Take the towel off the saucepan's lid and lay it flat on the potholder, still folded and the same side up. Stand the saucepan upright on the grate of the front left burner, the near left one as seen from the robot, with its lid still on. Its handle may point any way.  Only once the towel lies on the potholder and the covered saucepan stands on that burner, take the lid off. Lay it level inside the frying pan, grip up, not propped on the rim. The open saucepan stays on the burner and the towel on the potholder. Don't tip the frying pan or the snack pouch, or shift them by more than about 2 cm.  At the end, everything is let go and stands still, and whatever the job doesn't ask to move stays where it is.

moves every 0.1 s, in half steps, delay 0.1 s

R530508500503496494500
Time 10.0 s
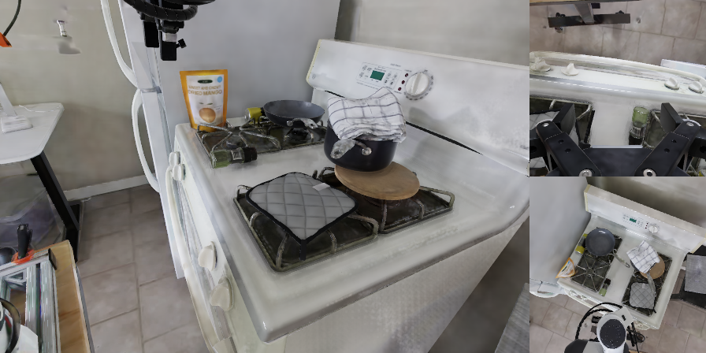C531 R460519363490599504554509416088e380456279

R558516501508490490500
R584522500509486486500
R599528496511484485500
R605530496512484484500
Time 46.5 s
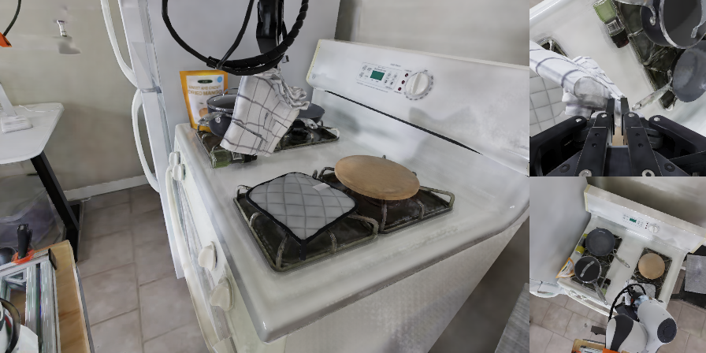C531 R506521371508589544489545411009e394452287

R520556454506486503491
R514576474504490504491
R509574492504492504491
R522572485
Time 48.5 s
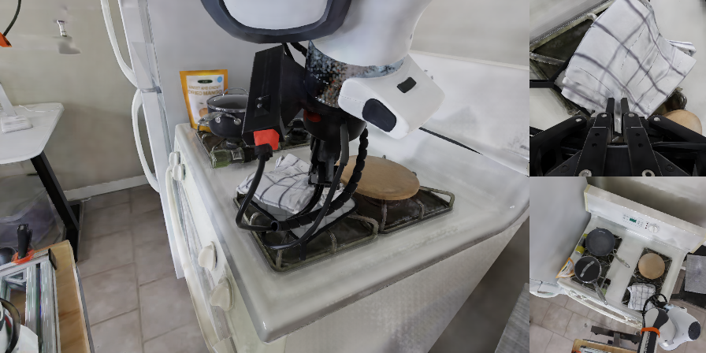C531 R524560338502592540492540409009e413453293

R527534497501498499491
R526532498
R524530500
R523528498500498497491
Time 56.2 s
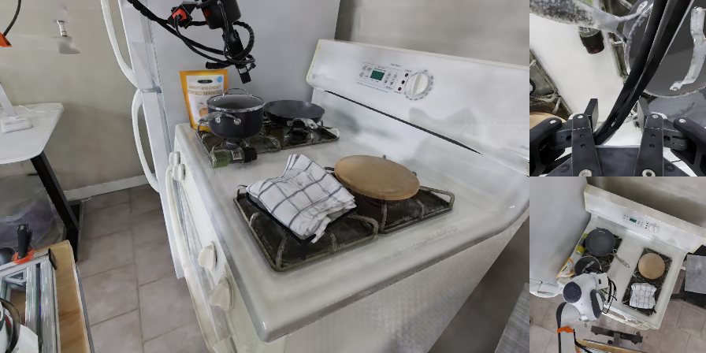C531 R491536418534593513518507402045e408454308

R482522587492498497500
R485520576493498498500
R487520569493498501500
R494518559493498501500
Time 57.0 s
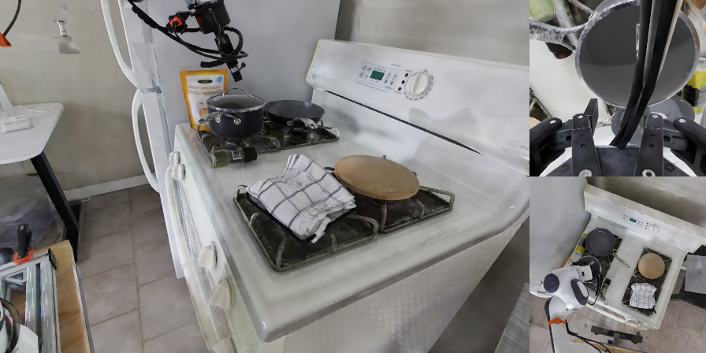C531 R485539434538592511520503402045e416457317

R499512531493500501500
R502512528
R500512527
R500512527496500501500
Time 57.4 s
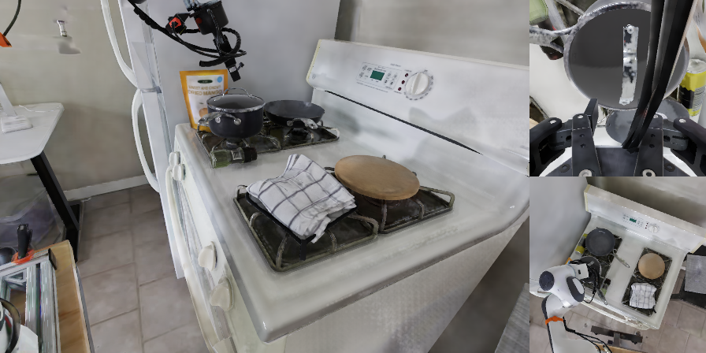C531 R484539437538592510520502402045e417458320

R500512521
R502512517
R505510512
R505510509
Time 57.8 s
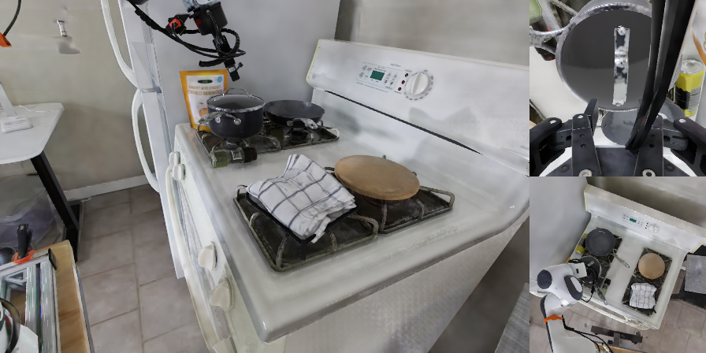C531 R483539439538592510520502402045e418459321

R505508506
R505510506
R504508507
R503506506
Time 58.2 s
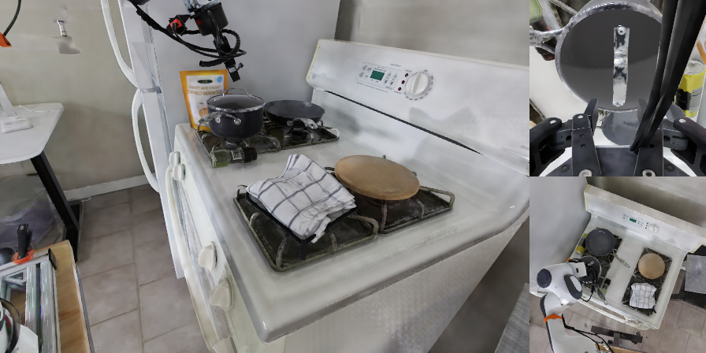C531 R483540439538592509520501402045e419459322

R503504503
hold
hold
hold
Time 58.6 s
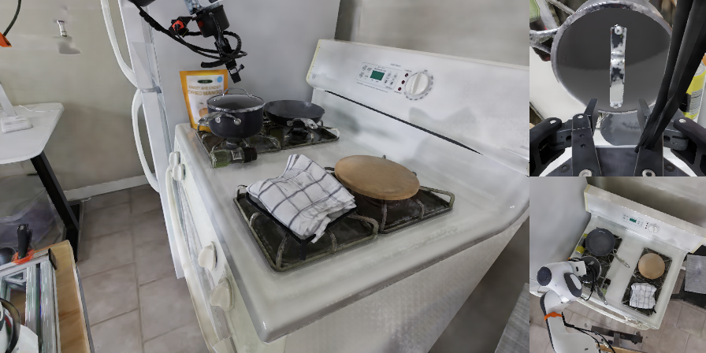C531 R484541440538592508520500402045e420460323

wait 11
R499514499
R499526499
R499534499
R500528503
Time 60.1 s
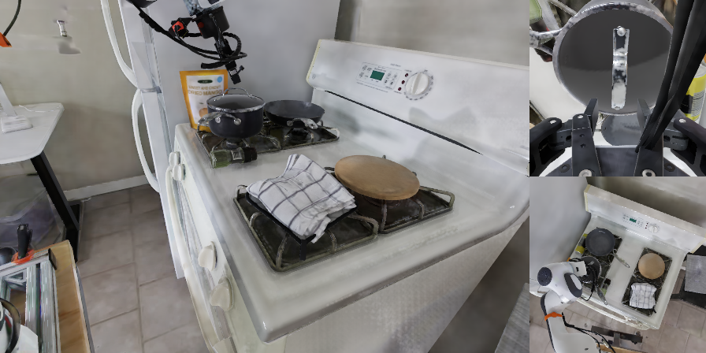C531 R483543439538592507520499402045e420460323

R501526507
R504524510
R504526513
R505528514
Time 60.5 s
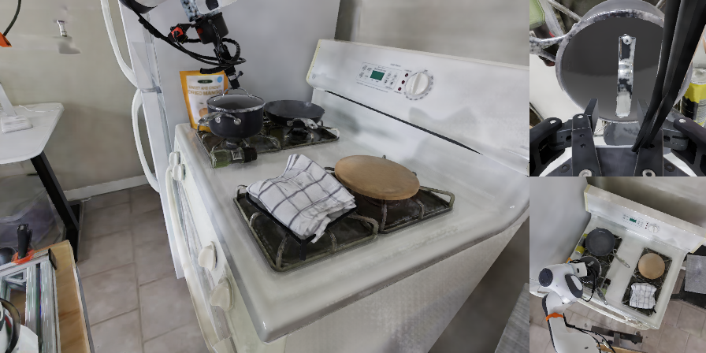C531 R483545438538592506521498402045e420460323

R505530514
R506530516
R506524516
R506516516
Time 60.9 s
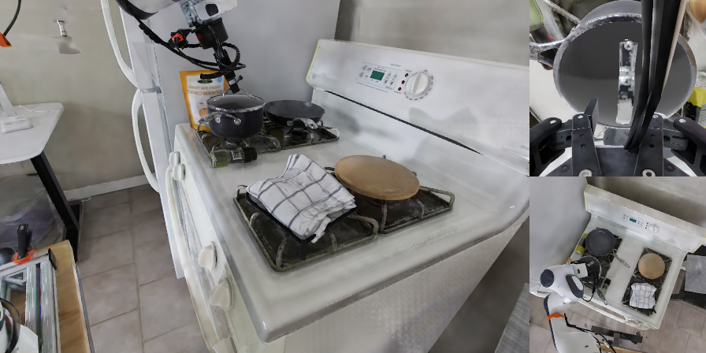C531 R483548438538592506521498402045e421460323

R506512516
R506510516
R506508516
R506510516
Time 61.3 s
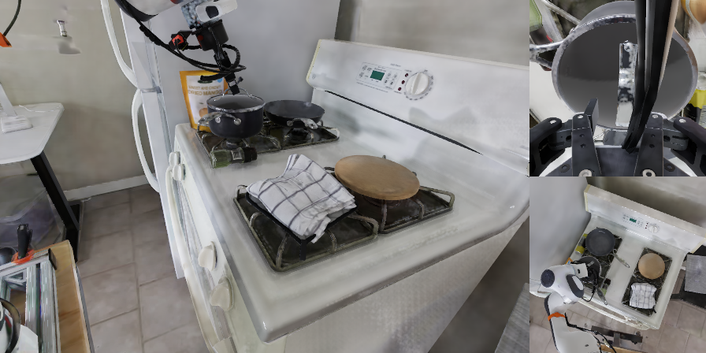C531 R483548438538592506521498402045e421461324

R504510513
R502508509
R500504506
hold
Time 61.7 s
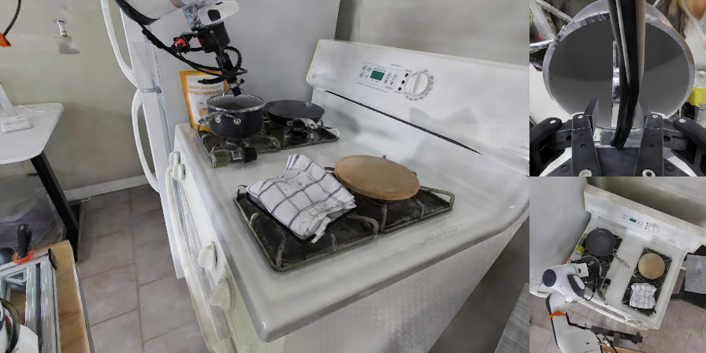C531 R484550440537592508520500402045e422461324

R497496503
R499496501
R500496500
R500496500
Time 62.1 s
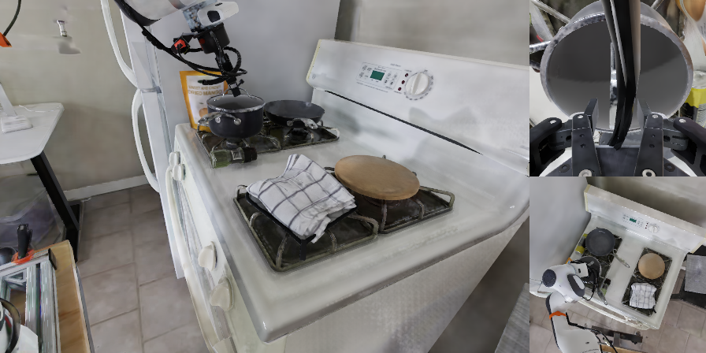C531 R484550440538592508520500402045e422461324

R501496499
R500496500
R500496500
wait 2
R500498497499500499460
R500498497499500499460
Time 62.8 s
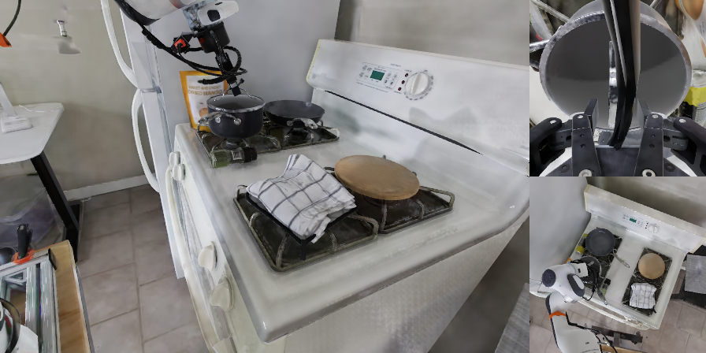C531 R484550440538592508520501402042e422461324

R500498497499500499460
R500500497500500500468
R500500497499500501478
R500500497499500501483
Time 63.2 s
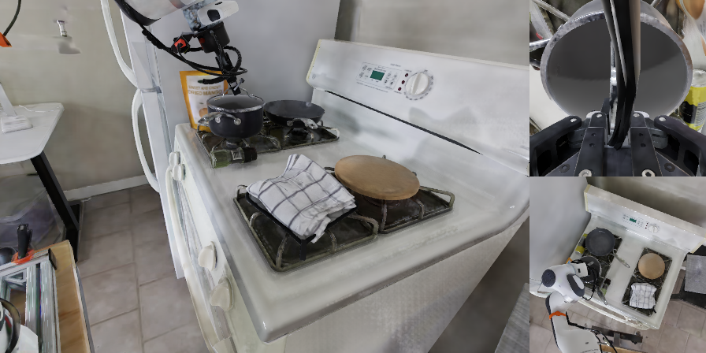C531 R484550440538592508521500402016e422461324

R499500499499500501483
R499500499499500501483
R499500499
R500480497
R499460499
R499440499
R496426501
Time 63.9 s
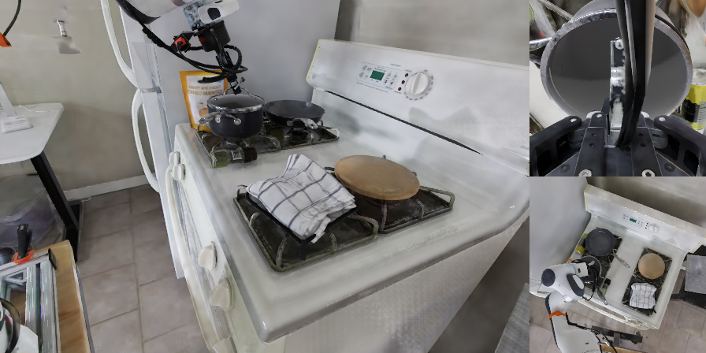C531 R485547440539592507519499402016e421461324

R493440504
R493458504
R491478505
R491490505
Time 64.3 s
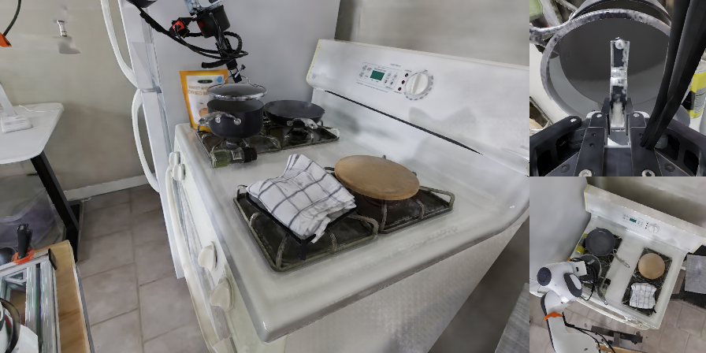C531 R485541439539592507519499402016e420460323

R493492504
R493492504
R494490505
R497492503
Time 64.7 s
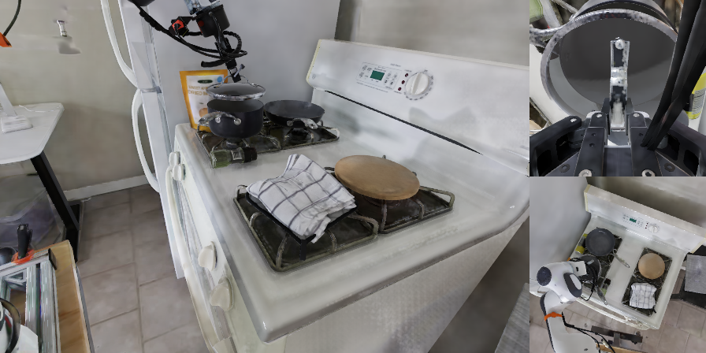C531 R484540440538592507520499402016e420460323

R499494501
hold
hold
hold
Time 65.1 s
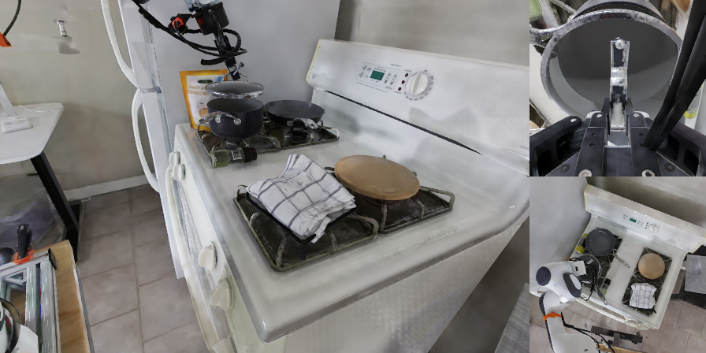C531 R484540440538592508521500402016e420460323

hold
R528500513501494499490
R553500528501486499490
R577502543501480499490
R570506547503484500490
R577512557503482500490
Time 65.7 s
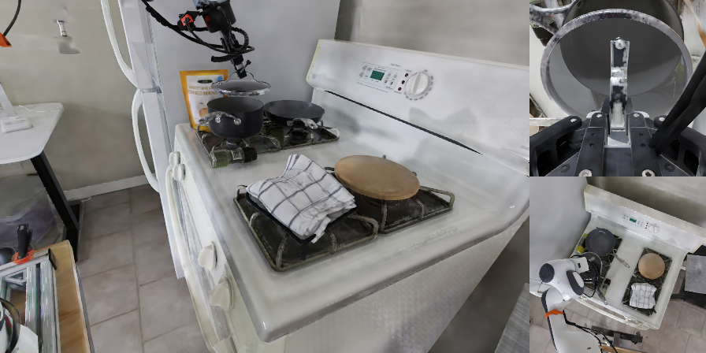C531 R489538441538592509526499403016e422461324

R581514565503480500490
R589512571504478499490
R574512563504482499490
R578512564504482499490
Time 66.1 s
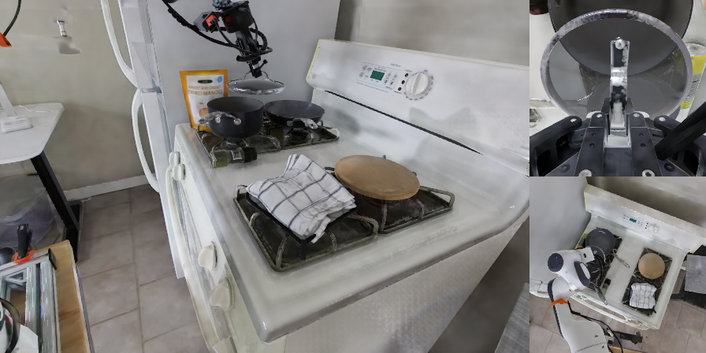C531 R500538446536593512535498406016e429465328

R580512567504480499490
R590510572504478499490
R575512559504482499490
R578518559503482500490
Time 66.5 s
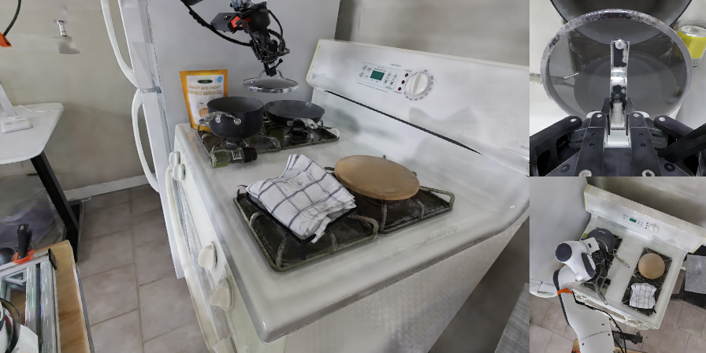C531 R512538453535592517545499411016e436473334

R578524562501480501490
R585528566501476501490
R567526555501482501490
R557550551501490501490
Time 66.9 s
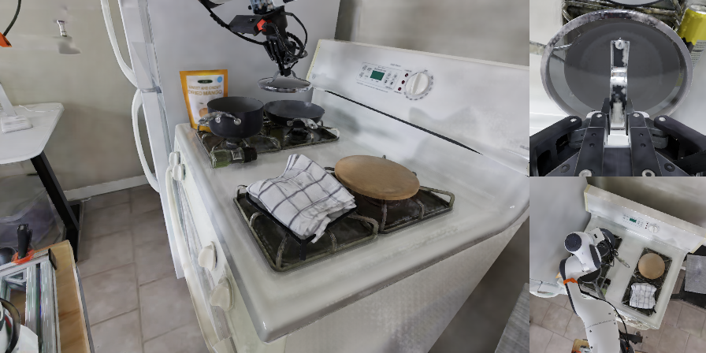C531 R522539459533592520554499416016e443481339

R549570548
R535568544
R527578538
R521578532
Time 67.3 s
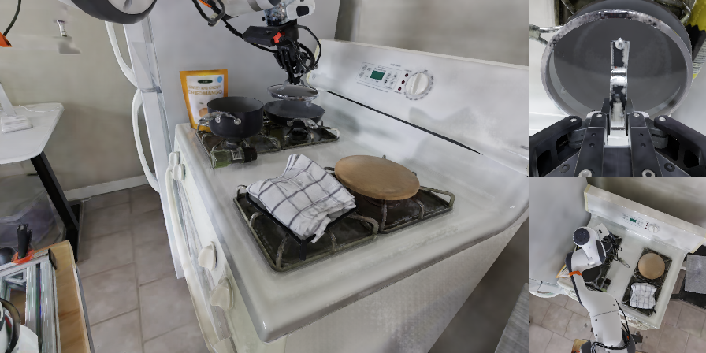C531 R528548462530593521555501417016e447490344

R516564526
R513558526502498493490
R510552523503498492490
R509548522503498492490
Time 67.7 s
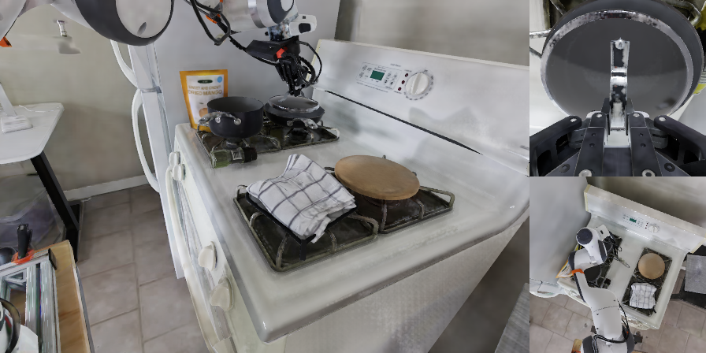C531 R529555463529594521555501417016e449494346

R508540517500500492490
R505538514500500492490
R504534513500500492490
R504534513500500492490
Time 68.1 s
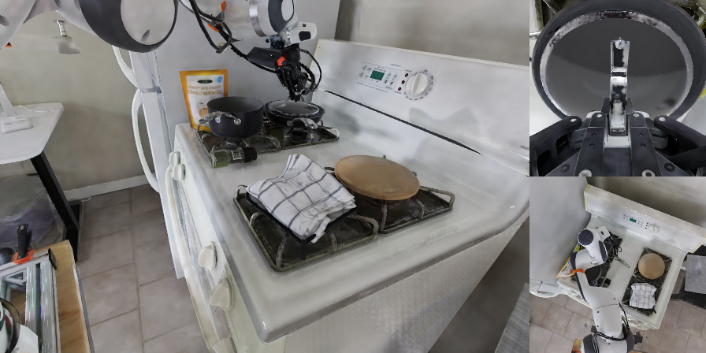C531 R529560464529593521556502417016e449495347

R504536513500500492490
R504538513500500492490
R504538513500500492490
R504534510500500492490
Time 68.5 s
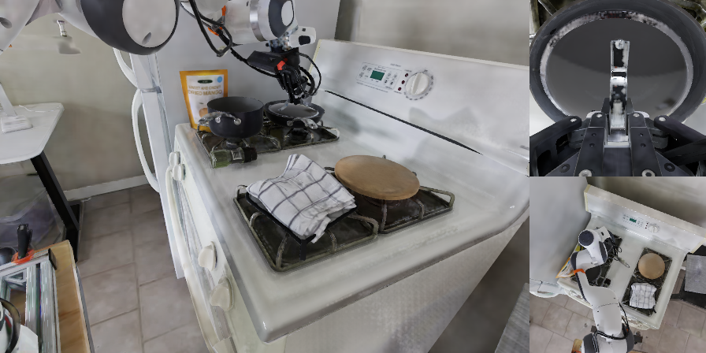C531 R529562464528594521556502417016e450496347

R504526510502500490490
R504520510502500490490
R504518510500502492490
R504516507500502492490
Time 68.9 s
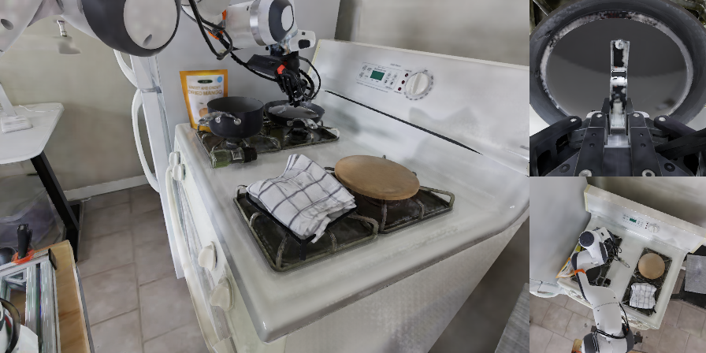C531 R530564465529593522556502417016e450497347

R504516507500502492490
R501514507500502492490
R500510506
R500506503
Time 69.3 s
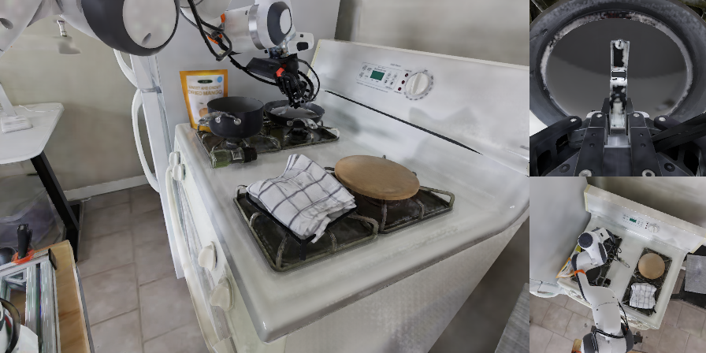C531 R530566466532592522556500417016e449497347

hold
hold
hold
hold
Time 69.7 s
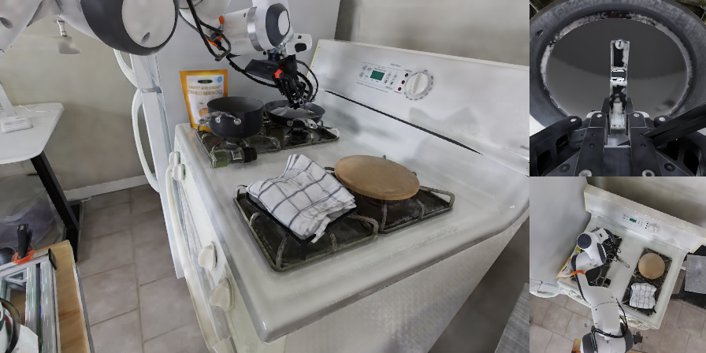C531 R530566466533592522556500417016e449497348

hold
R501498499500500500528
R501498499500500500528
R500498497500500500528
R499500496499500501519
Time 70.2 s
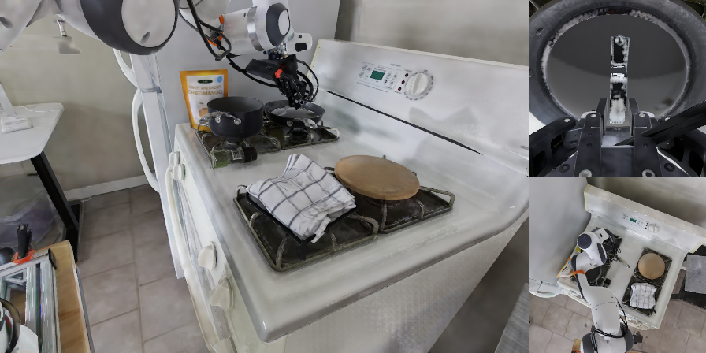C531 R530565466533592522556500417034e449497348

R497504497499500501510
R497504497
R492464491
R489422485
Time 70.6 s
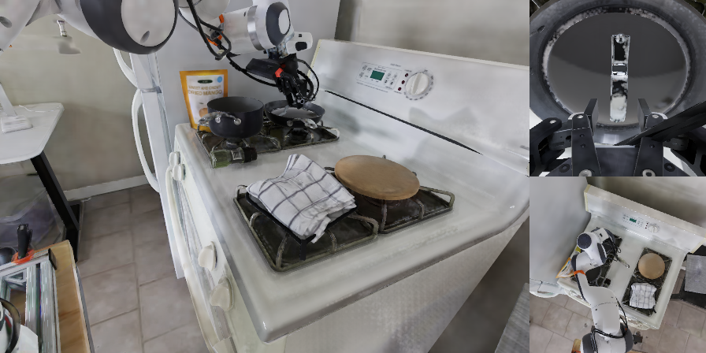C531 R530564466533592522556500417045e448495347

R486384475
R479362465
R477370442498498507500
R478386423497496508500
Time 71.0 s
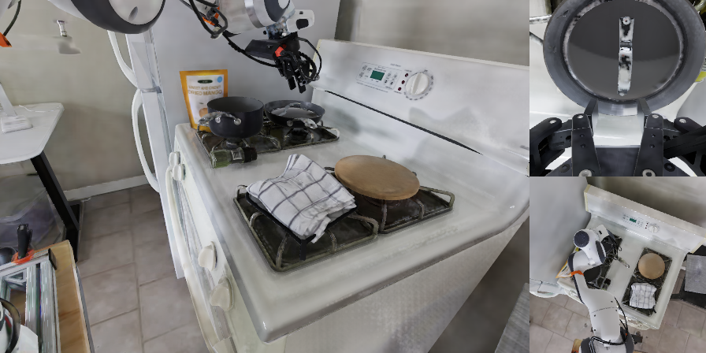C531 R531546463536590522554499416045e446488343

R480424404497496508500
R481452396495496510500
R476474397495494510500
R476482400497494508500
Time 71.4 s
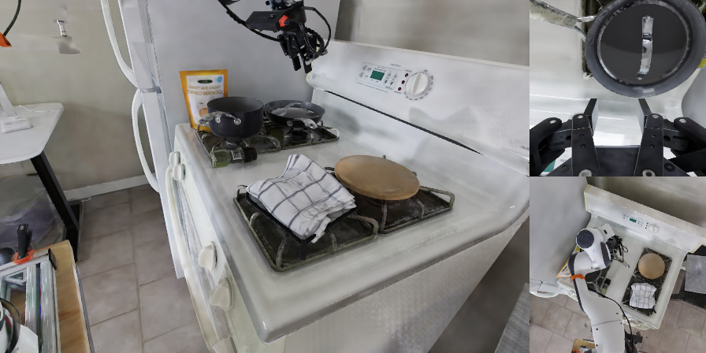C531 R532534449535591521553499415045e443478335

R476484403500494506500
R477484407501494504500
R477484404501494504500
R479482406501494504500
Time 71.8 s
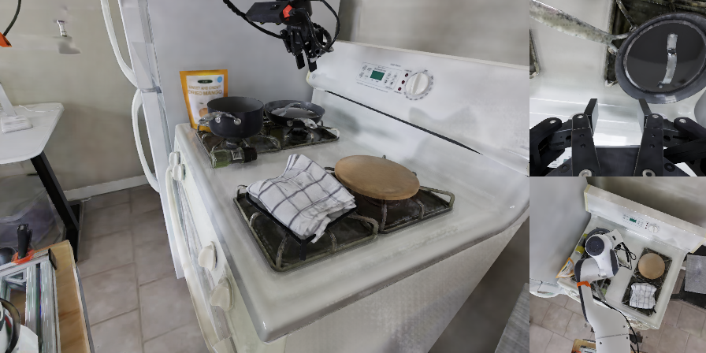C531 R532531435534592520553499415045e439469325

R477482413503494503500
R479486438503494503500
R478488449503492503500
R479490459503492503500
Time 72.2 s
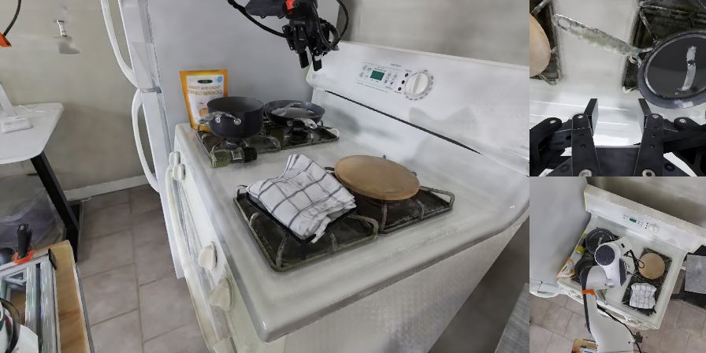C531 R532528423534592519553498415045e433463318

R483490467503492503500
R486490472504494502500
R487490480504494502500
R487492485504494502500
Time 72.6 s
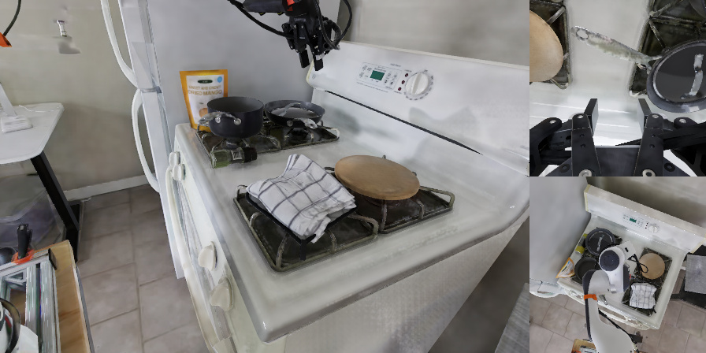C531 R531527417534592519553498415045e430461315

R488492487504494502500
R489492488506494503500
R491492490506494503500
R492492491504494502500
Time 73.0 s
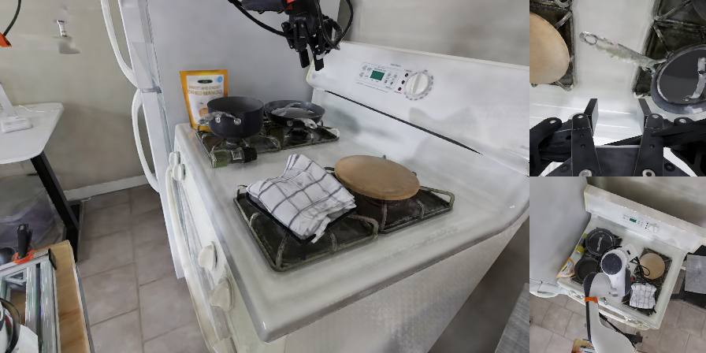C531 R531527414533592519553498415045e428459313

R492492500504494502500
R491494505504492502500
R492494510504492502500
R492496510504494502500
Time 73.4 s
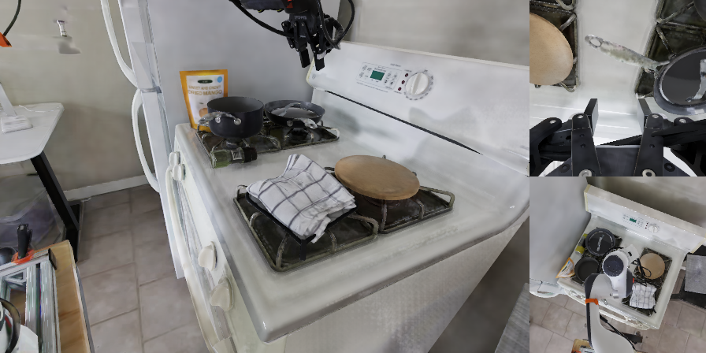C531 R531527412534592519554498416045e427459313

R494496511506494503500
R494494511506494503500
R494494508504494502500
R497496506
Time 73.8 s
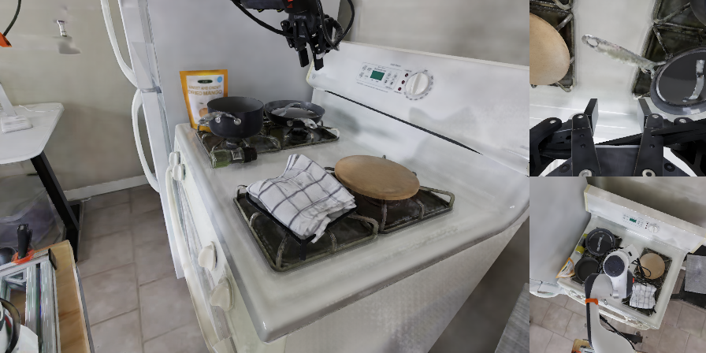C531 R530526413532592521555500417045e427459313

R497498503
hold
hold
hold
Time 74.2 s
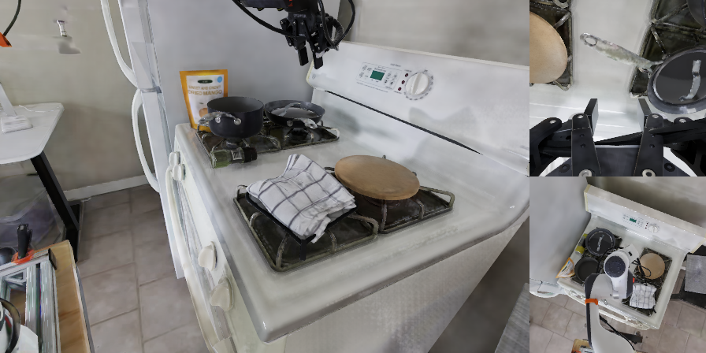C531 R530526414532592522556500417045e427458312

hold
hold
hold
hold
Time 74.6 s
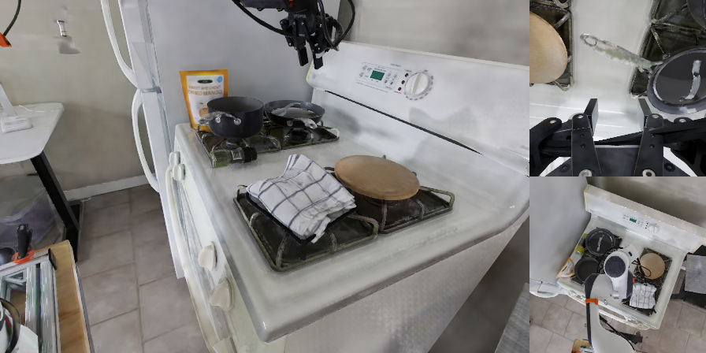C531 R530526413532592522556500417045e426458312

hold
hold
hold
hold
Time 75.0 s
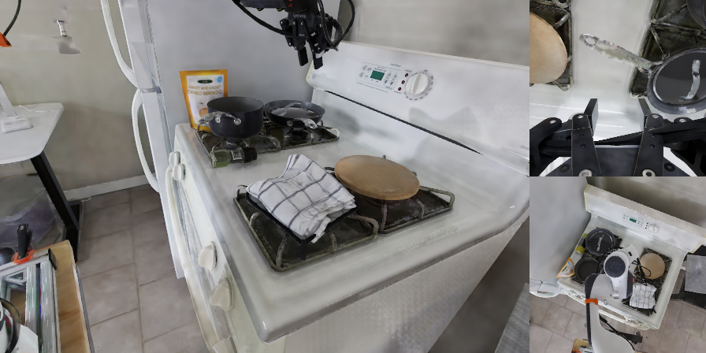C531 R530526414532592522556500417045e426458312

hold
hold
hold
hold
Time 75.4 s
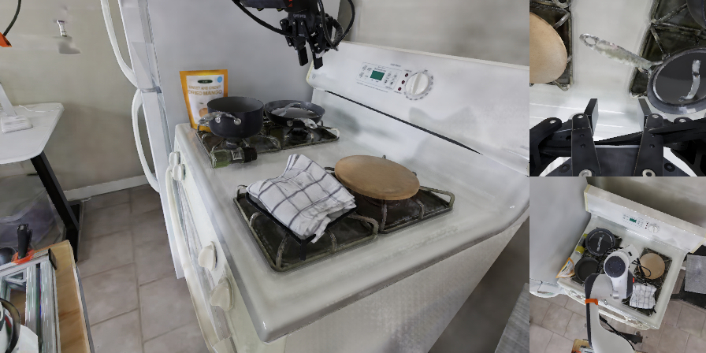C531 R530526414532592522556500417045e426458312

done
